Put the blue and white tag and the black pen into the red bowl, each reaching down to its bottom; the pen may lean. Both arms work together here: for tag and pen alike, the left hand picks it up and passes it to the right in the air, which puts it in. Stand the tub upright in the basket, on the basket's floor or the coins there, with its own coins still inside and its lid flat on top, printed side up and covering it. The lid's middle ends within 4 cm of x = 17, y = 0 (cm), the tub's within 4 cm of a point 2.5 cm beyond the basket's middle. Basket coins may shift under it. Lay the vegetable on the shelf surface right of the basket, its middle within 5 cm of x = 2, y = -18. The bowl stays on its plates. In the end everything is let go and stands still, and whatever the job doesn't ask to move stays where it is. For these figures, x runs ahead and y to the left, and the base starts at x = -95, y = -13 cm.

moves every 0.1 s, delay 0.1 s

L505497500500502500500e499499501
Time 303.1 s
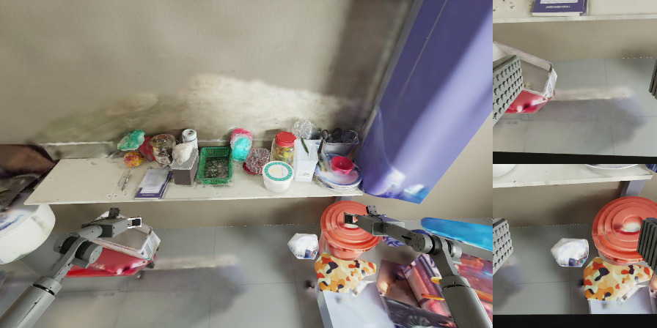C541 R603686392497567575600502502081e610632257 L385690386498569572600501502082e386631253 E500541

R497500501 L518494499498506501500e495498505
R497499501 L538487497495512502500e490497511
R498499501 L556482491493520502500e486496515
R498500501 L570480481492526503500e484494518
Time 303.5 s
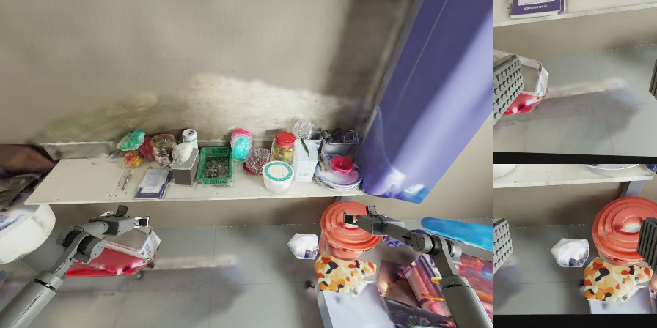C541 R603686392497566575600502502081e610632257 L398686385507573568599503487082e384631256 E500541

L577482465491531506500e482493520
L578486446490537508500e481491520
L570491428488540509500e481490520
L555495417488540509500e483490519
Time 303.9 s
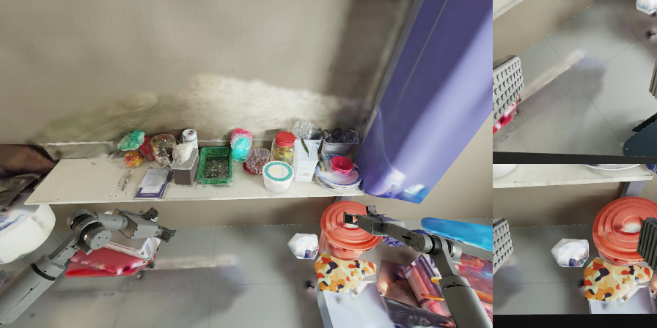C541 R603686392497566575600502502081e610632257 L432679366529584546579506439082e376628264 E500541

L537497416490538510500e484490516
L519500423491533510500e487491514
L507500440493525508500e490493511
L501501463495515505500e494496506
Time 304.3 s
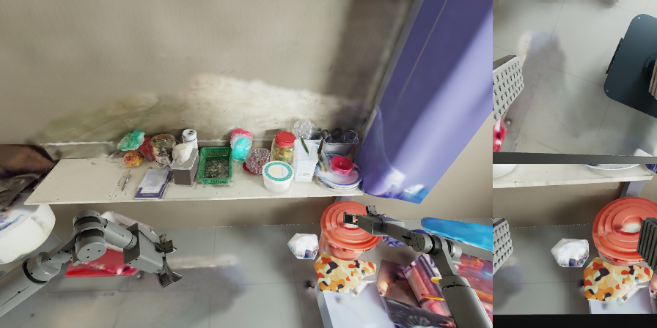C541 R603686392497566575600502502081e610632257 L447678329532594512531502405082e370624271 E500541

L499501487498505502500e497498502
L498501498
L498501499
L499501499
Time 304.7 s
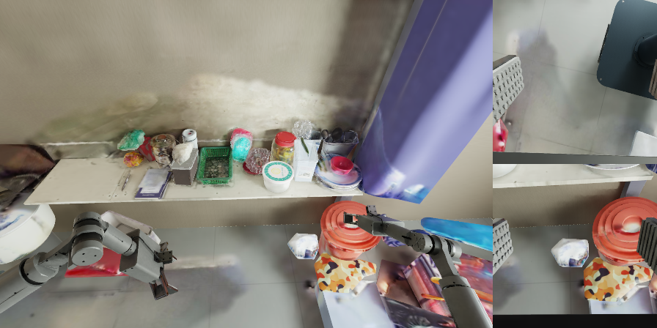C541 R603686392497566575600502502081e610632257 L447678326531595509526501403082e369623273 E500541

L499501499
L498501499
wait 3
R485499503500499503500e499500504
R443496510498496512500e495499517
R391488514495491522500e490498533
R350476509491486529500e485495546
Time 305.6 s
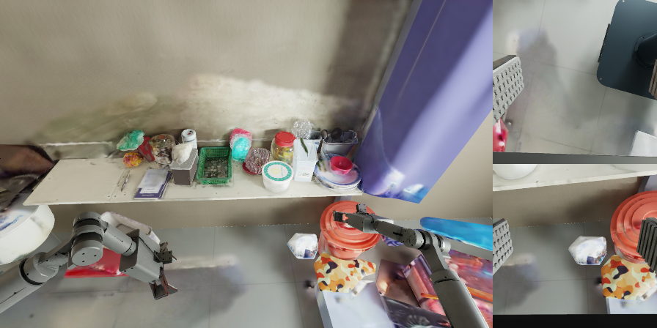C541 R586686394485568572599515506081e608632262 L447678326531595509526501404082e369623273 E500541

R325463492486481531500e481490556
R396474491492488517500e489493534
R397468475490486515500e487489536
R356458441478478520500e480481554
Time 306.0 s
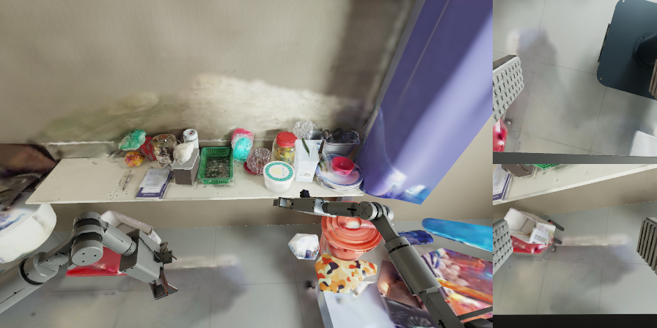C541 R527674389446566552583552519081e601629280 L447678326531595509526501403082e369623273 E500541

R409468460488485511500e485486536
R429471452488485505500e486483535
R414469416477479504500e480473548
R427468411479478500500e478468549
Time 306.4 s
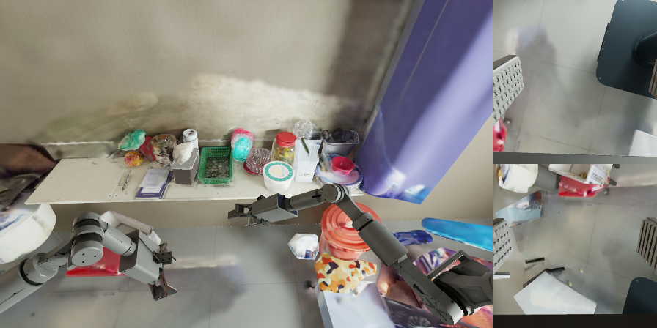C541 R479658357425565510566573520081e594620299 L447678326531595509526500403082e369623273 E500541

R458478426484482495500e481469540
R480488446489487493500e485475529
R492494469494493495500e491484517
R498498491498498498500e496493507
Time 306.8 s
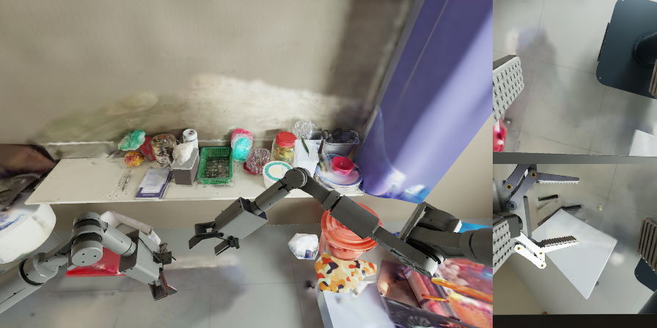C541 R467653332431570483567571520081e587611312 L446678326531595509526500404082e369623272 E500541

R499499499
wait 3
B505501500
B510502498
B514503497
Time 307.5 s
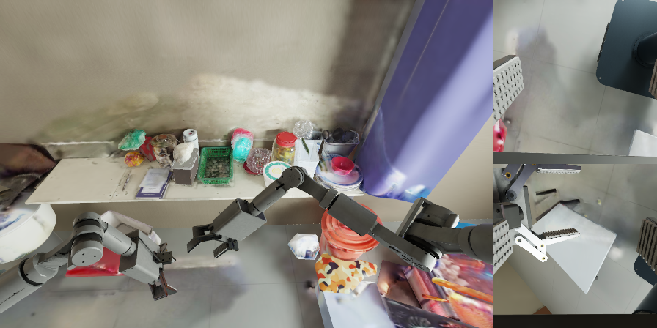C541 R467652332432571481568571519081e586610314 L446678326531595509526500404082e369623274 E500541

B517504497
B518504497
B518504497
B518504497
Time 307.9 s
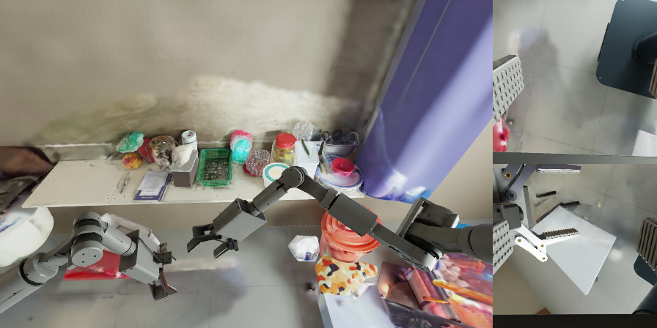C541 R469654330431571483568571518081e588611310 L448680325531595508525500403082e370624273 E500541

B518504497
B517504496
B517504496
B517504497
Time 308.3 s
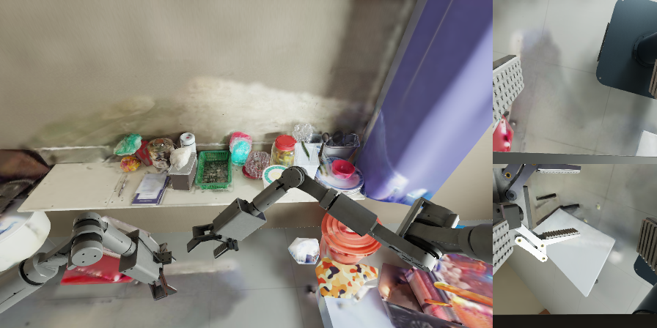C542 R471655328431571482568571518081e590612308 L450681322531595508525500403082e372626271 E500541

B518504497
B518505497
B518505497
B518505496
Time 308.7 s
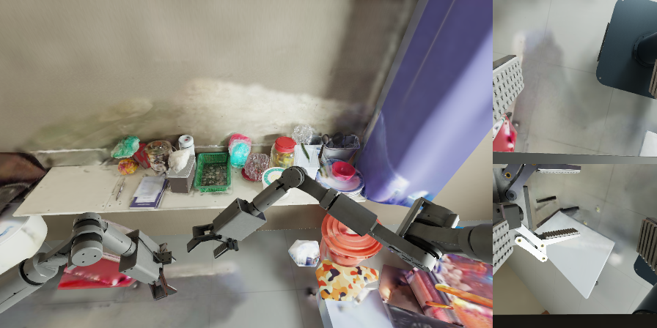C541 R470651331431571483568571518081e589609310 L450677326531595508524500403082e371622274 E500541

B518504496
B518504497
B518504497
B518504497
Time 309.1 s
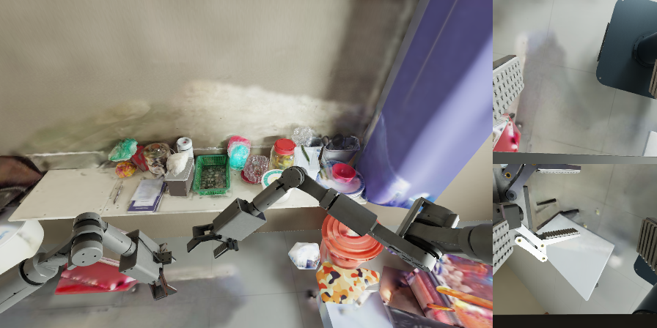C541 R467654333431571482568571518081e586612314 L446680328531595509525500403082e369625276 E500541

B518504496
B517504496
B517504496
B517504497
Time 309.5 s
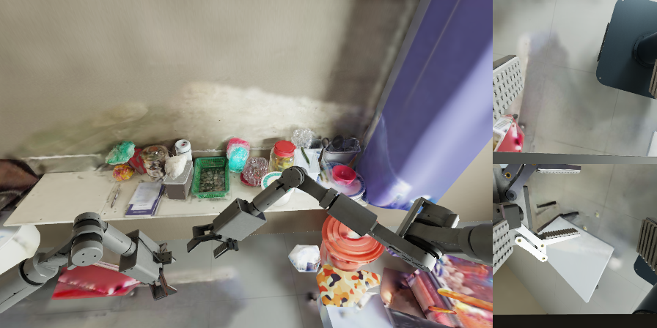C541 R470653330431571482568571518081e589611310 L449679325531595508525500403082e371624273 E500541

B518505497
B518505497
B518505497
B518504497
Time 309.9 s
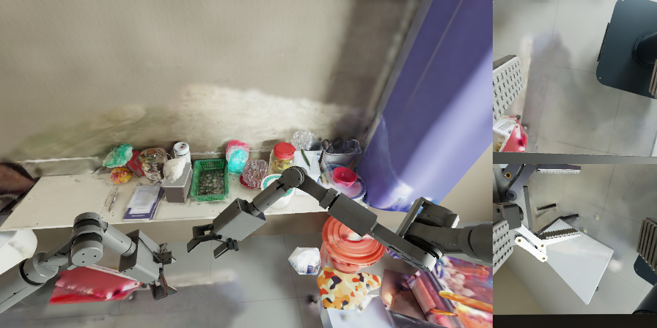C541 R469653329432571482568571519081e589611311 L449679324531595509526500403082e372624271 E500541

B518504496
B518504496
B518504496
B518504497
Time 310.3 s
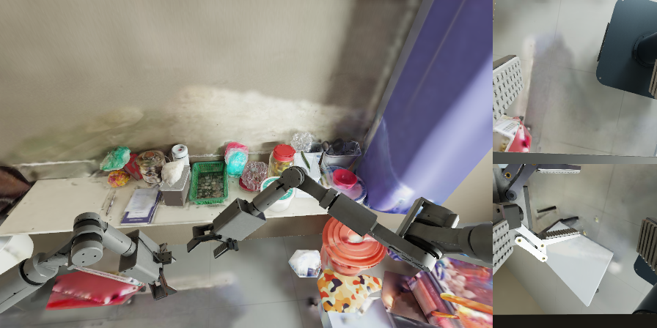C541 R470654331431571482568571518081e589612312 L450680326531595508525500403082e371625274 E500541

B518504497
B517504497
B517505497
B517505496
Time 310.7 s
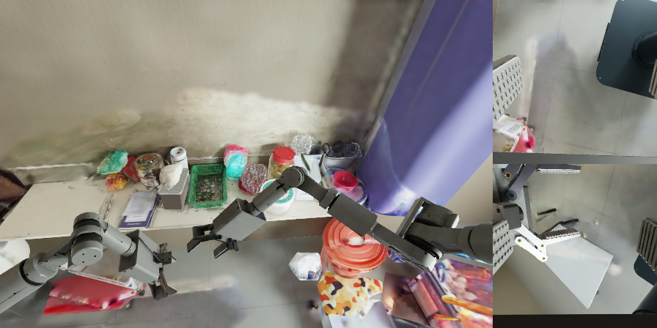C541 R469652331431571483568571518081e588609311 L448678326531595508525500403082e370623275 E500541

B518505496
B518504496
B518504497
B518504497
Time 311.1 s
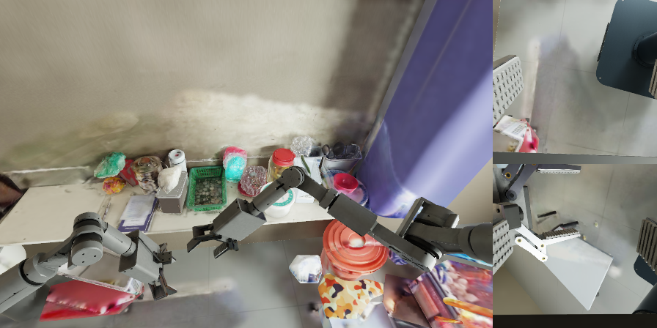C541 R469655331431571482568571518081e588613311 L449681325531595508525500403082e371626273 E500541

B518504497
B518504497
B518504496
B517504496
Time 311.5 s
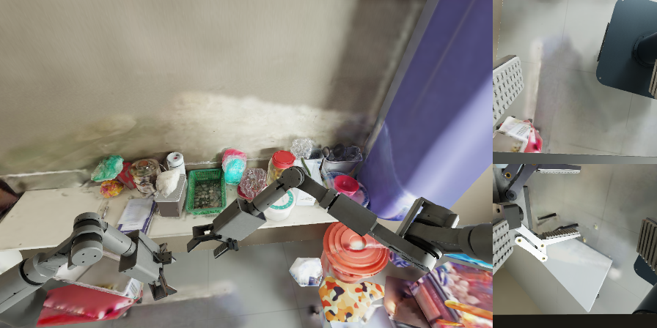C541 R467652331431571483568571518081e587609311 L447678326531595508525500403082e369623274 E500541

B517505496
B517505497
B518505497
B518504497
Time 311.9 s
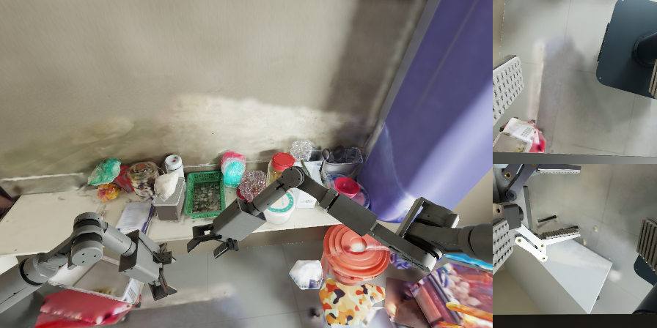C541 R471654334431571482568571518081e591611315 L451680329531595508525500403082e373625277 E500541

B518504497
B518504496
B518504496
B518504496
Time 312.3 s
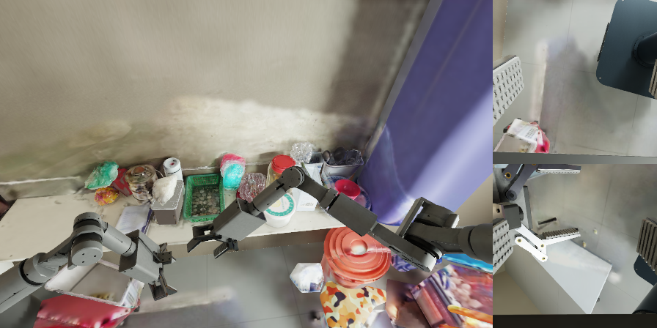C541 R469653330431571482568571518081e589611311 L449679325531595509525500403082e371624273 E500541

B518504497
B517505497
B517505497
B517505496
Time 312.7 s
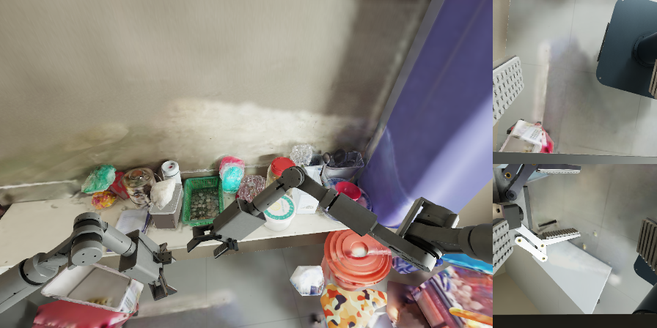C541 R468652332431571482568571518081e588609313 L448678327531595509525500403082e370623275 E500541

B518504496
B518504497
B518504497
B518504497
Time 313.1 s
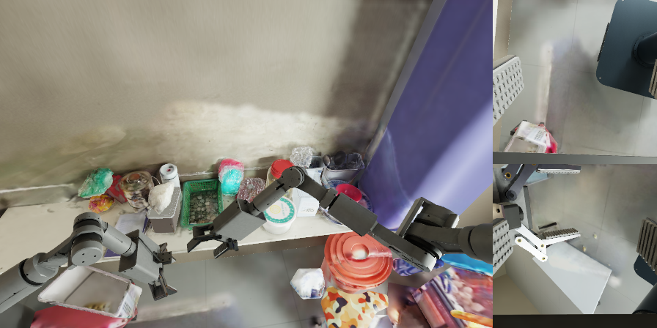C542 R467654330431571483568571518081e586611310 L446680325531595508524500403082e368625273 E500541

B518504497
B518504496
B518504496
B518505496
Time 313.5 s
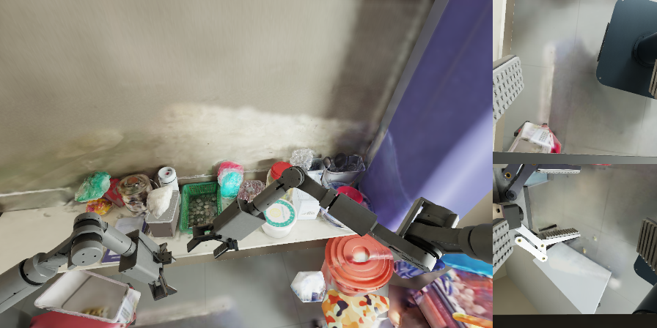C541 R472653332431571483568571518081e591610312 L451679327531595508524500403082e373624275 E500541

B517505497
B517505497
B517504497
B518504497
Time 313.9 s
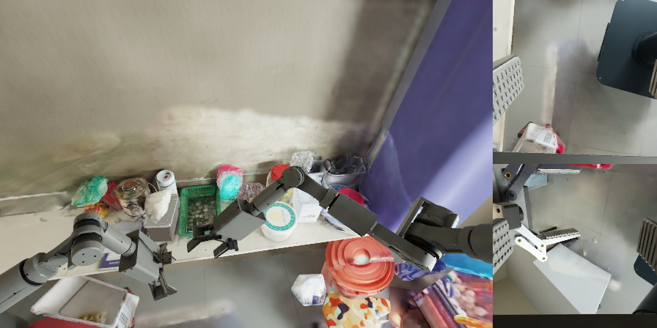C541 R468652330431571483568571518081e588609310 L448678325531595508525500403082e370623274 E500541

B518504496
B518504496
B518504496
B518504497
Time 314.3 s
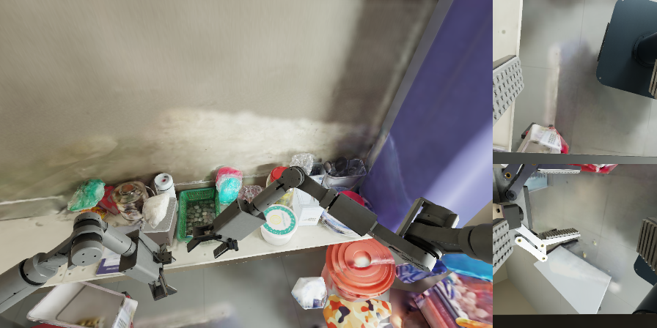C541 R471651333431571484569571517081e590609310 L451677328531595508522500403082e372622278 E500541

B518505497
B517505497
B517505497
B517504497
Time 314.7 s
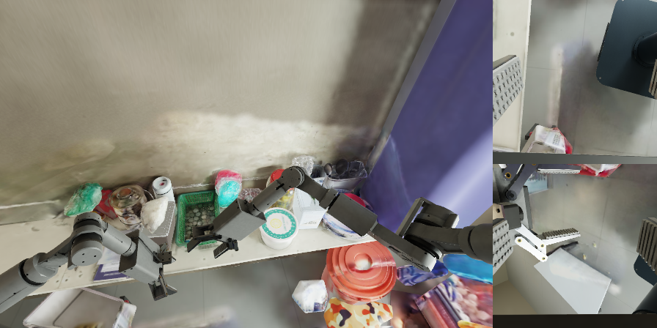C541 R469652332431571483568571518081e588609312 L448678327531595508525500403082e370623275 E500541

B518504496
B518504496
B518504496
B518505497
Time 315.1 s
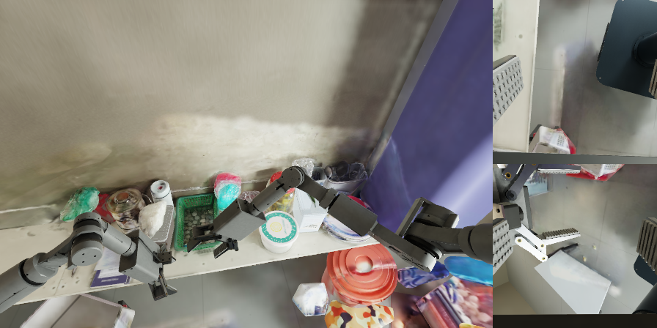C541 R469653329431571483568571518081e588610309 L448679324531595508525500403082e370624273 E500541

B518505497
B518505497
B517504496
B517504496
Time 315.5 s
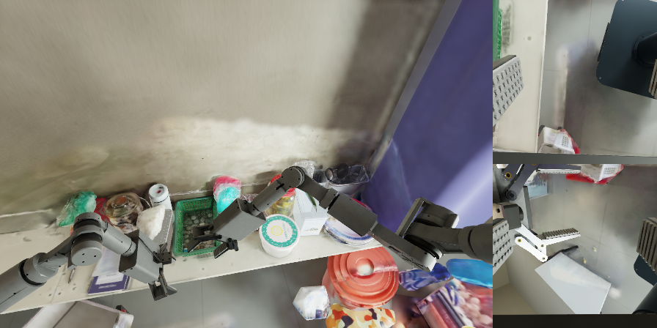C541 R467654332431571483568571518081e587611311 L447680326531595508524500403082e369625275 E500541

B517504497
B518504497
B518504497
B518504496
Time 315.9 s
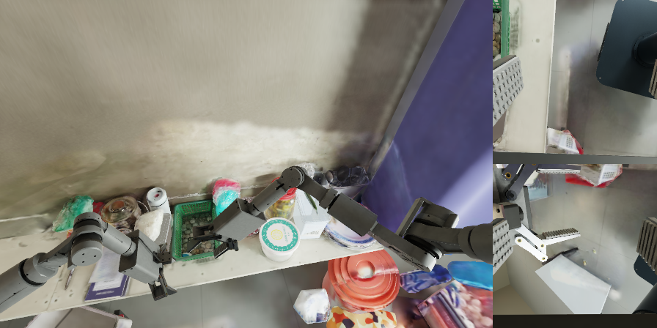C542 R468653331431571483568571518081e588610311 L448679326531595508524500403082e370624275 E500541

B518505496
B518505497
B518505497
B517504497
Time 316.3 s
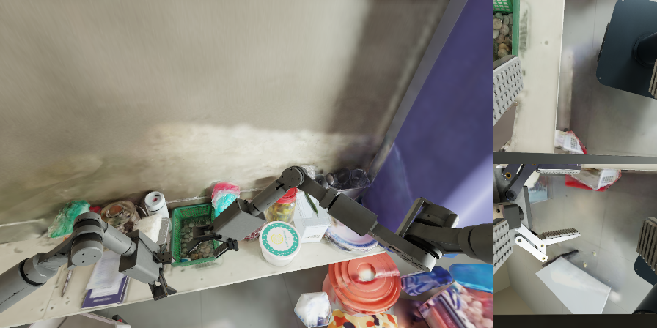C542 R465659329431571483568571517081e584616308 L444685325531595508524500403082e366630274 E500541

B517504496
B517504496
B518504497
B518505497
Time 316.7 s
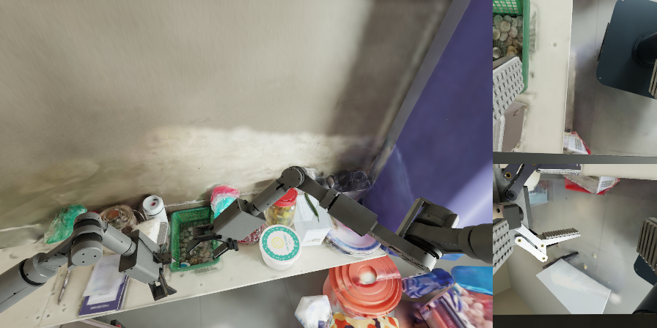C541 R469652332431571483568571518081e588609311 L448677327531595508524500403082e370622275 E500541

B518505497
B518505496
B517504496
B517504496
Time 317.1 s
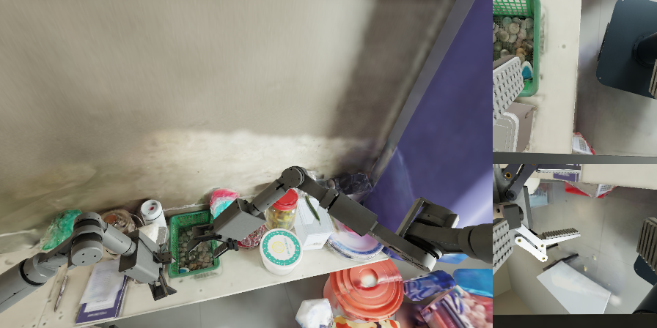C542 R469652328431571482568571519081e589609309 L449678323531595509526500403082e371622270 E500541

B517504497
B518504497
B518504497
B518504497
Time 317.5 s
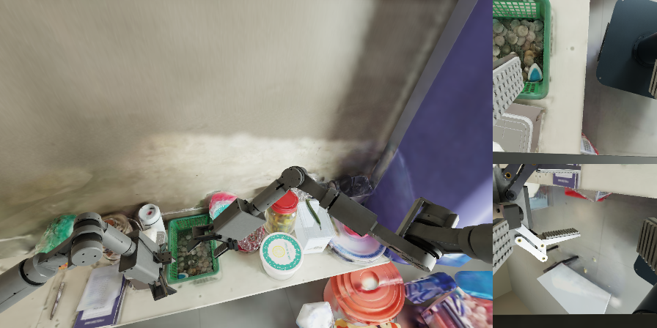C542 R464655329431571483568571517081e583613308 L444681324531595508524500403082e365626273 E500541

B518505496
B517505496
B517505497
B517504497
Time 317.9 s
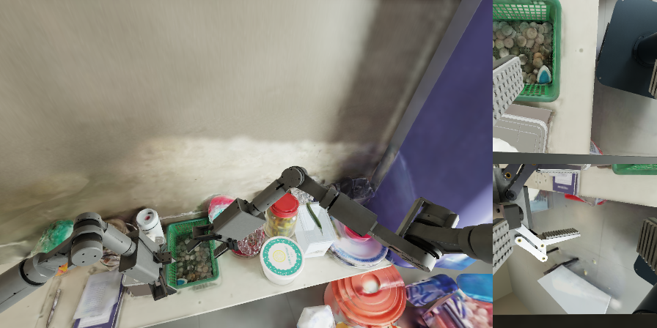C542 R466653331431571482568571518081e586610311 L446679325531595508525500403082e368624274 E500541

B518504497
B518504496
B518504496
B518504497
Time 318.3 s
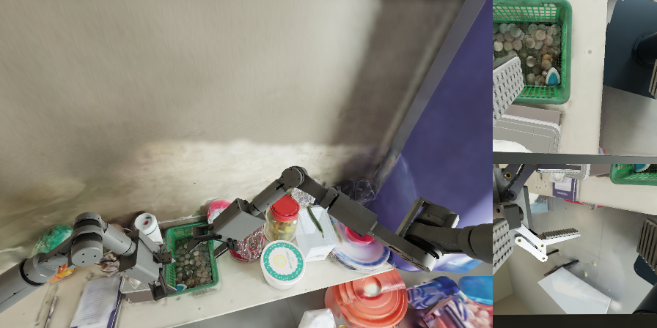C542 R470656330431571483568571518081e589614309 L449682325531595508524500403082e371627273 E500541

B518504497
B518504497
B518504496
B517504496
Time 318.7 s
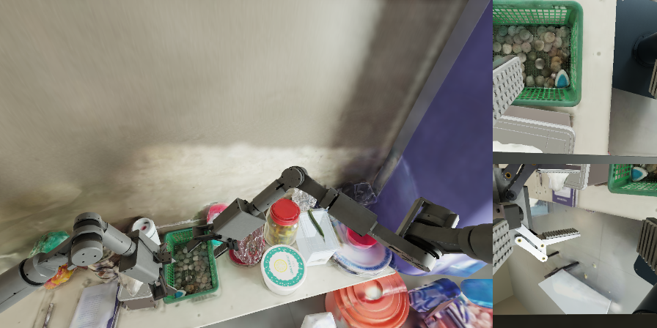C541 R464653333431571483568571518081e584610313 L444679328531595508524500403082e366624277 E500541

B517504496
B517504497
B518505497
B518505497
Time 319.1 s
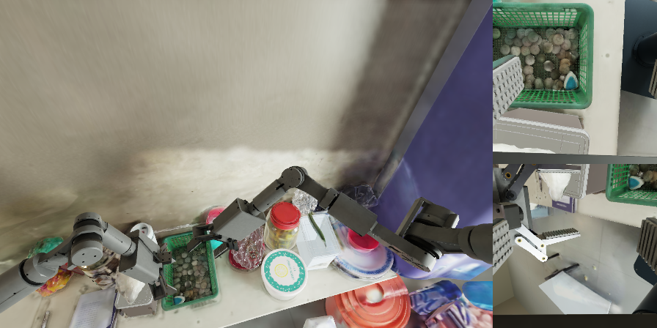C542 R467653330432571482568571519081e587610312 L447679325531595509526500403082e369624272 E500541

B518505497
B518504497
B517504496
B517504496
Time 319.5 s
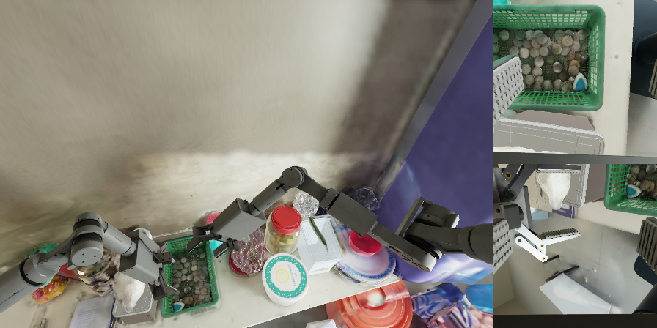C541 R473654329431571482568571518081e592611309 L453680323531595509525500403082e375624271 E500541

B512503497
B508502499
hold
hold
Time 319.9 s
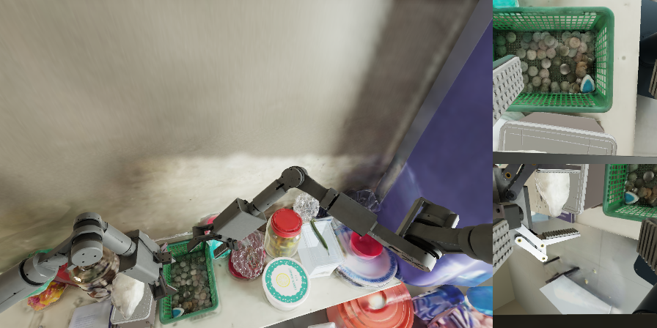C542 R468653328431571483568571518081e587610308 L447679323531595508524500403082e369624272 E500542

hold
hold
E500566
E500566
E500524
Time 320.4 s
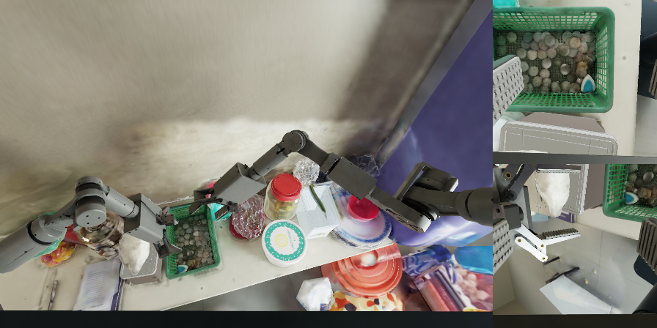C550 R467650329431571482568571518081e586607309 L447676324531595508525500403082e369621272 E500551

hold
hold
L501504500e501500500
L501516502498499502500e505501501
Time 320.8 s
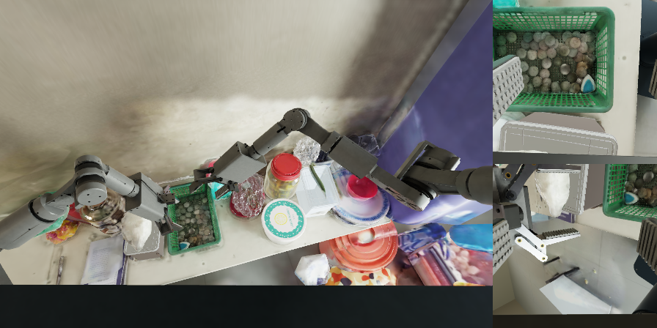C554 R468648331431571483568571517081e587605310 L448674326531595508524501403082e369619274 E500554

L501531503497499504500e511503503
L501543504497499506500e514504504
L499552501496499508500e518504505
L496557500496499509500e520504506
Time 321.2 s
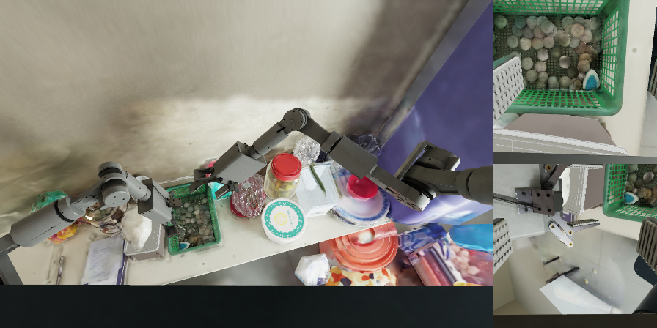C554 R468648331431571483568571517081e587605310 L447689327524597505526498404082e373620276 E500554

L492559498496500511500e521504505
L488556497497501511500e522504505
L486550497499501510500e519503503
L485541497499501509500e516502503
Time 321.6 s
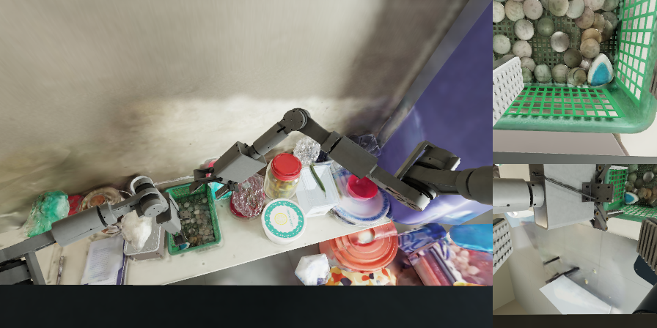C554 R468648331431571483568571517081e587605310 L442714327508600501526499404082e382621278 E500554

L487529497499501507500e513501503
L493516498500501504500e507501501
L497506499e503500501
hold
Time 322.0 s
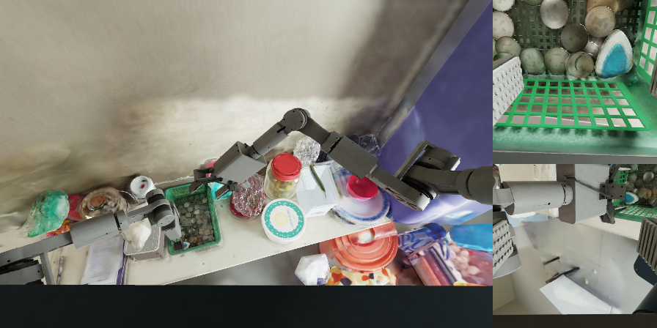C554 R468648331431571483568571517081e587605310 L438725326500600500525500403082e387622279 E500554

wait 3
L501501494494500499460
L502503489488500497460
L502502490487500496460
L502502490487500496460
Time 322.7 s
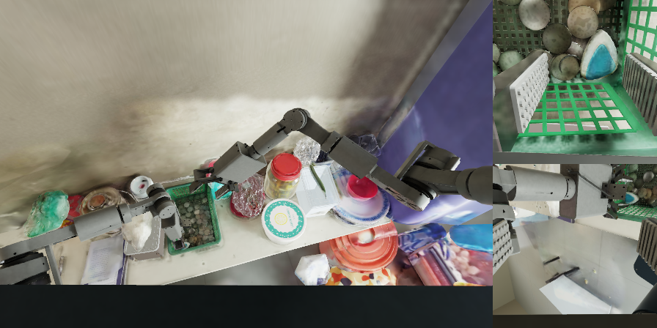C554 R468648331431571483568571517081e587605310 L439726323503599488524488404043e388621282 E500554

L502503491488500497468
L502503491488500497482e510491523
L502505495492500498500e507493518
L499507501
